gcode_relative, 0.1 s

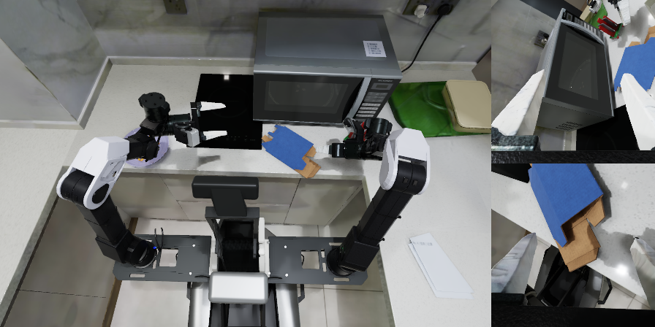R 365 -298 97, 45 58 -68, 31 -82 -49, 97. L 329 67 294, 23 -97 -12, -47 0 -88, 77. Camera -147 -36 888, 49 3 -87, 4 -100 -2

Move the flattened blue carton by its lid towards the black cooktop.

T1 G91 G1 X-3.4 Y4.1 Z-3.0 A-2.2 B-2.2 C2.8 S97.8
T2 G91 G1 X0.0 Y0.0 Z0.0 A0.0 B0.0 C0.0 S77.1
